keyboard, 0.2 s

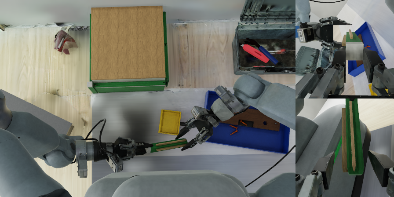R 115 1043 32, -73 34 -59, -33 59 74, 51. L 6 1018 15, 98 20 6, -11 75 -65, 22. Camera 1330, 0 98 18, 100 0 0

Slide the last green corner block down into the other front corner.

R> d11 r2 w8 i1 e1 L> a2 w4 k1 q2 j1 x22
